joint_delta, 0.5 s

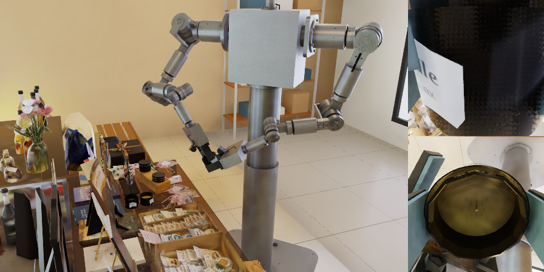R joints 121 -70 22 102 54 -69 -71, 255 -153 288, -11 51 -86, -70 -65 -29, 63. L joints -81 -108 152 -71 -12 27 32, 254 -133 258, 17 -84 -51, -98 -20 0, 82. Torso joints 349. Base. Camera 1574 505 916, -84 -43 -34, -46 89 0

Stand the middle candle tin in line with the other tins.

R513540525532535479489491 L500500500500500500500501 B500500500
